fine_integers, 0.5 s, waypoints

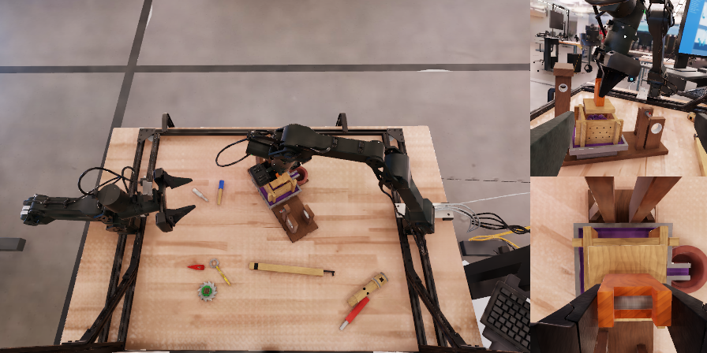R 136 -21 162, 22 12 -97, 51 -86 1, 36. L 37 226 221, 23 -97 5, -97 -23 12, 80. Camera -298 5 1043, 43 1 -90, 1 -100 -1
13590,-2064,16220,-29510,-8153,-3713,3585,3658,22650,22063,13770,-9577,13233,7980

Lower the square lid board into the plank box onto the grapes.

13438,-2162,15515,-29464,-8030,-3747,2228,3659,22649,22084,13767,-9575,13236,7980
